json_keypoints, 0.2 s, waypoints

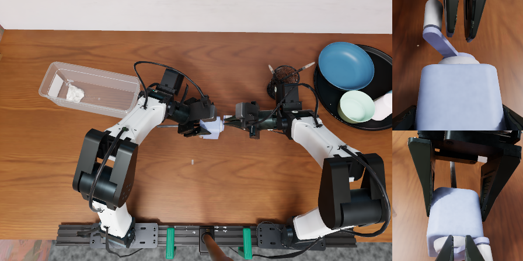R 325 -58 133, 10 91 -40, 99 -4 14, 7. L 330 3 102, -6 -76 -65, -100 6 2, 57. Camera 32 43 895, 33 0 -94, 1 -100 1
{"right": {"points": [313.6, -167.7, 181.2, 311.7, -57.8, 131.3, 338.7, -59.0, 135.1]}, "left": {"points": [336.4, 93.7, 180.7, 291.4, 5.2, 103.2, 368.2, 0.8, 101.7]}}

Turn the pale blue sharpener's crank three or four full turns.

{"right": {"points": [332.1, -169.3, 184.3, 332.5, -59.4, 134.3, 359.0, -60.7, 138.8]}, "left": {"points": [336.4, 93.7, 180.7, 311.8, 4.0, 102.8, 347.8, 2.0, 102.1]}}
